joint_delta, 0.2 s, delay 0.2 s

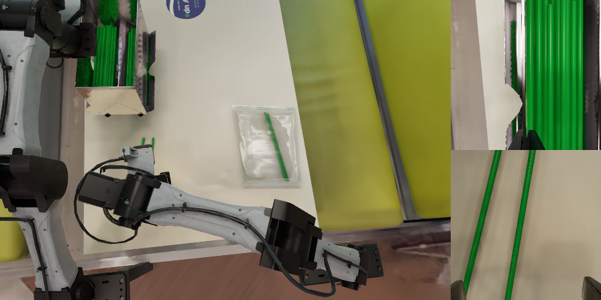R joints 69 135 120 -65 17 62, 225 139 83, 33 6 -94, 9 -100 -3, 66. L joints -6 137 146 -75 -1 -2, 541 256 182, 40 -2 -92, -6 -100 0, 3. Camera 91 11 832, 27 -8 -96, -10 -99 5

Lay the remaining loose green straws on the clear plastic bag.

R500516500499517508501 L500500500500500500497
